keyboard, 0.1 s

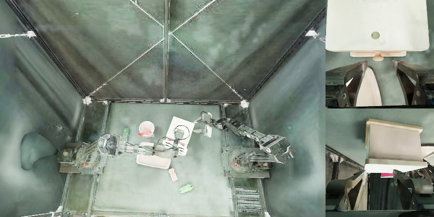R 203 1108 412, -81 58 12, -15 -1 -99, 51. L 81 1155 308, 19 86 47, 93 -1 -37, 43. Camera 1237, 0 90 44, 100 0 0

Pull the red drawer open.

R> a2 f1 L> f2 w1 x1
